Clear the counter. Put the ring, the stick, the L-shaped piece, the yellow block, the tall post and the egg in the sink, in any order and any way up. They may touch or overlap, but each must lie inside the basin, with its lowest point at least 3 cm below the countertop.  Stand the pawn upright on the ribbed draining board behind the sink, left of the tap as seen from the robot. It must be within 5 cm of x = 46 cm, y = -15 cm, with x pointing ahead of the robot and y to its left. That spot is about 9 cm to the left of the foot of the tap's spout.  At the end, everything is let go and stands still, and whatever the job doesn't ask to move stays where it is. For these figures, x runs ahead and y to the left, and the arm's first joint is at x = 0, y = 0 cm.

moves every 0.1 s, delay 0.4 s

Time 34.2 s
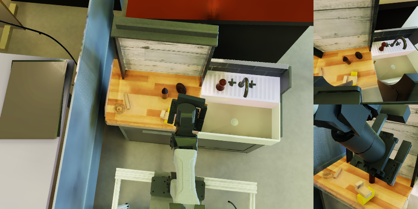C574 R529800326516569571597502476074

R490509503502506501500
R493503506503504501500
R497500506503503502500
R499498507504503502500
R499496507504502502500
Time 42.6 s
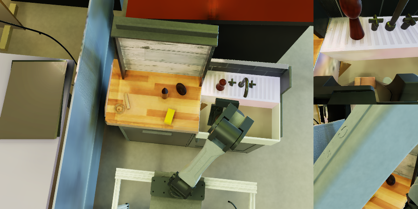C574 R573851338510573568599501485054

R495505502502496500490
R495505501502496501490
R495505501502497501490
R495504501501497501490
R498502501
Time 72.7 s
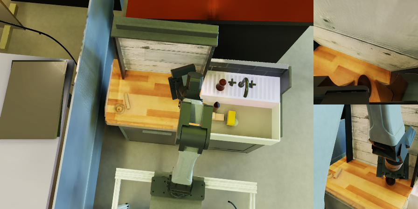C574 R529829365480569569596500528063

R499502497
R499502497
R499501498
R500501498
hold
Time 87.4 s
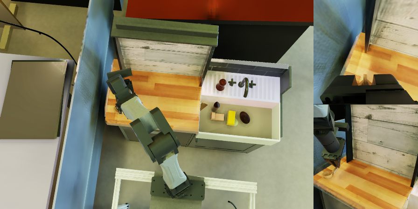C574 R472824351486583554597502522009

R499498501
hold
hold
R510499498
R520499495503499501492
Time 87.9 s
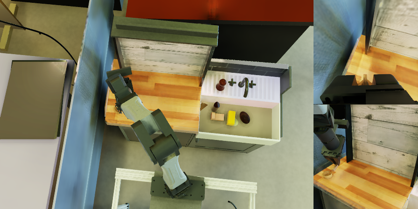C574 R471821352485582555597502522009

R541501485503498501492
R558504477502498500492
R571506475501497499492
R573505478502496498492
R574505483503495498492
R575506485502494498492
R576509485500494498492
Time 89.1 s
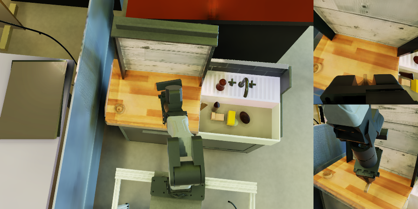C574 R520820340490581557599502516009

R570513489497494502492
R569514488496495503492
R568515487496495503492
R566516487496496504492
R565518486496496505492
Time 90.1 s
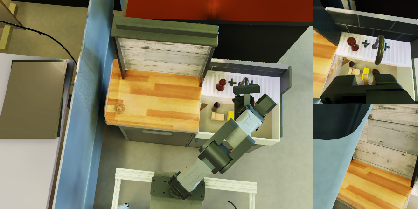C574 R590822335495582557600501508009

R517568509502498498492
R505566509501498499492
R497555504500498501492
R494545502499498502492
R495530502
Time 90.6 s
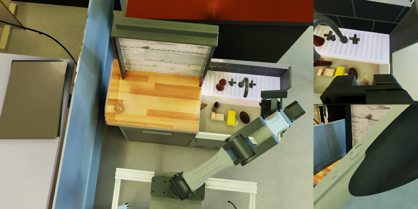C574 R615835335498582558600499504009

R497520503
R497515503
R497514503
R495515502
R495515502
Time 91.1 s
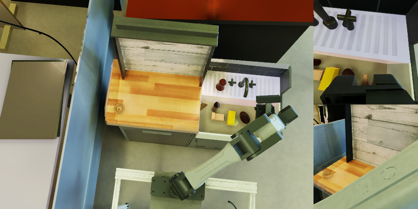C574 R614850335496583556600502504009

R495514501
R495511500
R498505500
hold
hold
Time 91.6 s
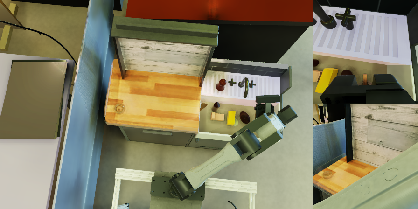C574 R615852336496582556600501505009

hold
hold
hold
R499498499500500500516
R499496498500500501516
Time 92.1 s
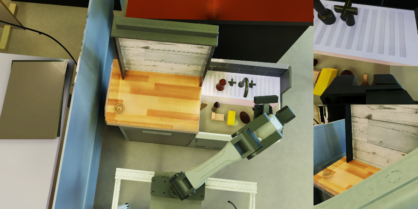C574 R614854336495582556600502506009

R498491498500500501516
R498486499
R494476495499501503500
R490467492498501504500
R486445492497500505500
R483429493497500505500
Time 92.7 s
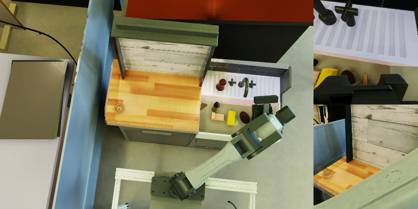C574 R614854336495582557600502506026

R471422496498500502540
R459423499499500500540
R444439501501500498529
R440455502504502496508
R432474497504503497500
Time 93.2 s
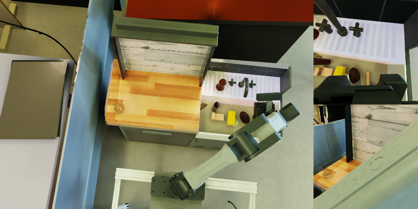C574 R611840335493583556600504507031

R431483495504505497500
R430486496504505498500
R430485498504506498500
R430485499505507498500
R430486498505508498500
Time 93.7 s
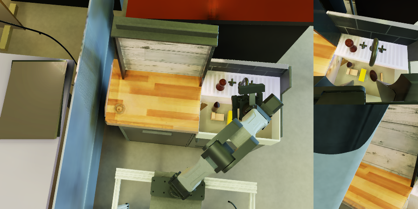C574 R586820336492580559599502512068

R430488497505509499500
R431489497505510500500
R432489497505511501500
R432489497505511501500
R432489497506512501500
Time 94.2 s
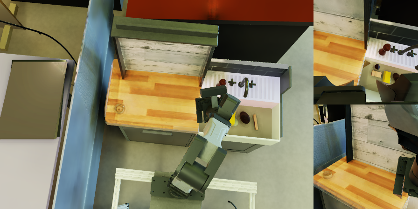C574 R551816334489579561599501516068

R432490497506512502500
R432491499505512502500
R432490502505512502500
R431491504505510502500
R429490507506509503500
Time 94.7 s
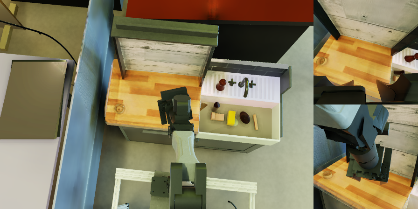C574 R516812333485575564598501522068

R435494506506508503500
R441498505506506504500
R457502505505506503500
R469503505504505503500
R485503506503505502500
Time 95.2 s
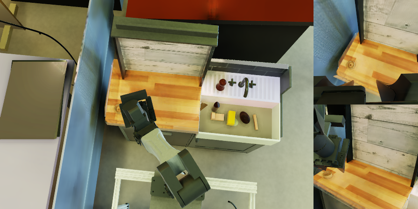C574 R482811331481573565596501527068

R495504507502506501500
R501501507502506501500
R502498507502505501500
R501495507503504501500
R501494507503504501500
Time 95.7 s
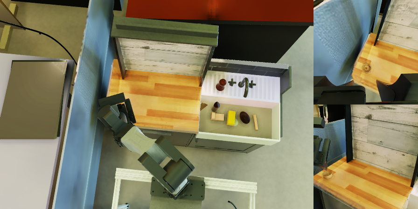C574 R465815330479572566596502528068

R502495507503504501500
R502495506502504501500
R501495506502504501500
R501496504502503500500
R501498502
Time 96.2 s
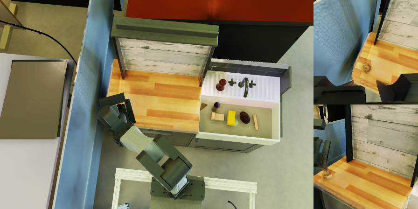C574 R465816330480572566596502527068

R502500500
hold
hold
hold
R498505511500498501500
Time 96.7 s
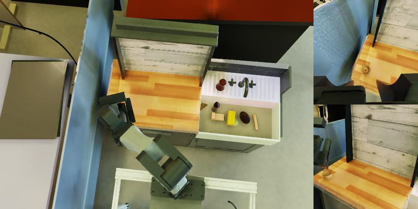C574 R466815332482570569597502524068

R496509523501497501500
R492517530502498502500
R490523532502499503500
R488524522502497503500
R487523514501496502500
R490519507501496502500
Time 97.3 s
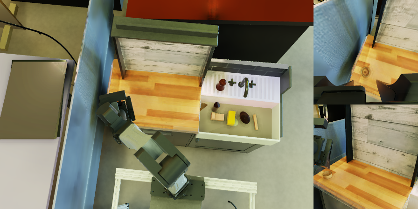C574 R466817336483570569597502522068

R492516505501497502500
R494513503500497501500
R497512500499497500500
R498510498499497500500
R499508498499497500500
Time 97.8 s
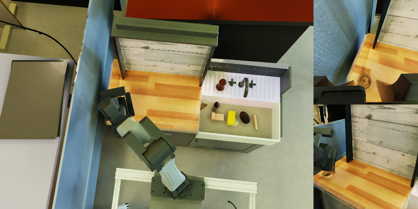C574 R464827342483570569598502522068

R499506498499497500500
R499506497498497500500
R500507497498497499500
R500507496498497499500
R500507497498497499500
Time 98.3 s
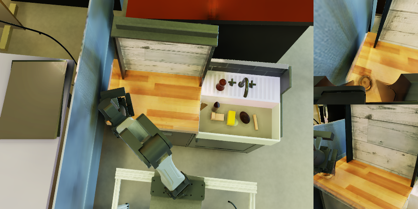C574 R463830343483570570598502522068

R500505497
R500503498
hold
hold
R502501499
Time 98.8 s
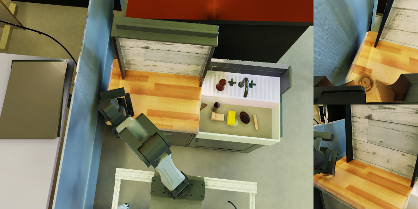C574 R463831342482570569597502523068

R502501499
R502501499
R502501499
R501501499
R501501499
R501501499
hold
R502501498499500500460
R502500498499500499460
R504488493498500498460
R506475489497500497464
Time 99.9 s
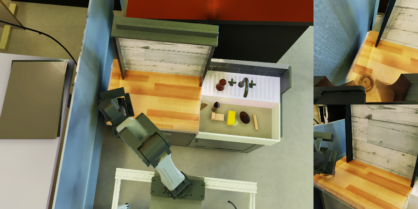C574 R463831342481571568597502524068

R504466491498500499464
R499459498502500502464
R498471500
R499485499
R500493498
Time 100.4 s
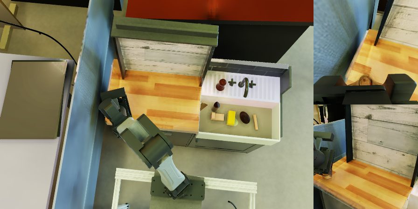C574 R464829340482572567597501524037

R500493498
R499492499
R498492500
R498491501
R497492502
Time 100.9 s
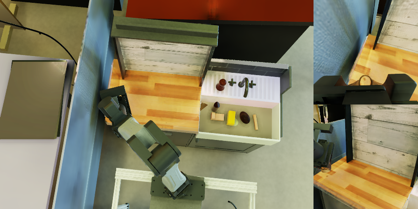C574 R464822341481571568597502524037

R497493503
R497496503
R497497502
R498498502
R498499501
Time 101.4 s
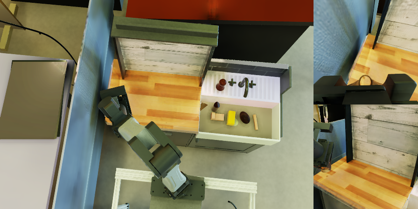C574 R465821340482571568597502524037

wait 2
R513499499501501501490
R527499498502502501490
R547500489503501501490
R562502482
R571504480502497499490
R572503483502495499490
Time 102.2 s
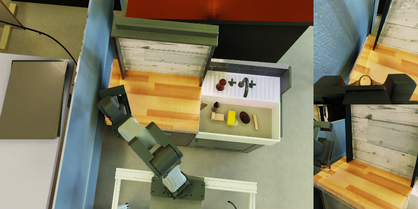C574 R465820340481570568597503524037

R573503490502493499490
R573504493502492499490
R572507493500492498490
R571510490498491498490
R570511492498491499490
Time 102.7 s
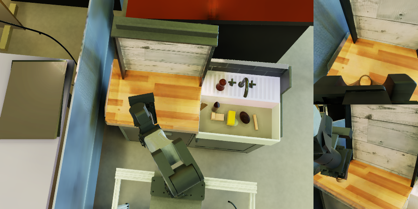C574 R494820334486570570598502517037

R570513493497491499490
R569514493496491500490
R568512495496492501490
R568510496498493502490
R567511495498494502490
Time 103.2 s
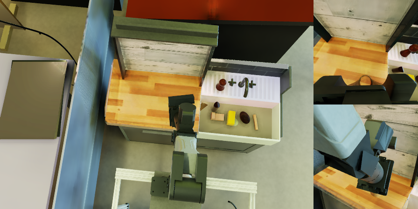C574 R529820333492570571600501510037

R566515495498495503490
R565519496498496503490
R562528503501496500490
R558537510504497497490
R531547513504496498490
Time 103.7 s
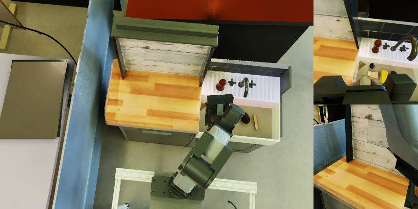C574 R564822334496571570600501505037

R512549516504496498490
R496543509502496500490
R491537504501496502490
R493524503501497501490
R496515502502498500490
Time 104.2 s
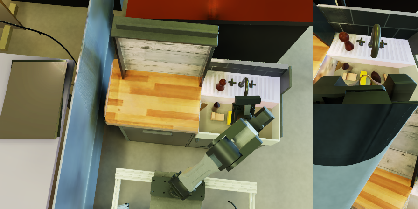C574 R589834336499571570600500502037

R498509503502498500490
R498507502502498500490
R496508501
R495509500
R495509500
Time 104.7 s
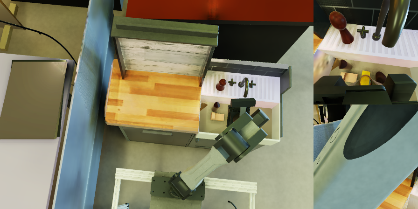C574 R587844337496572569600502504037

R495508499
R496505499
R498502500
hold
R499501499
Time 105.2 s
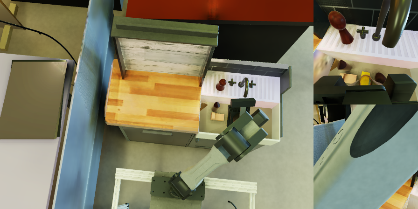C574 R587845337496571570600502505037

R499501498
R498501498
R498501498
R498501498
R498501498
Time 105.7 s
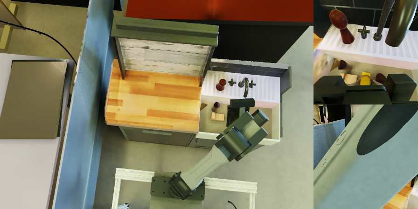C574 R587845337495571571600502506037

R498501498
R499501498
R499501498
hold
R499499499499500501518
R499497498499500501518
R498494498499500501517
R498491498
R495482495498500502500
R493474494497500503500
R495451495498500503500
R498435497498500502500
R497422495
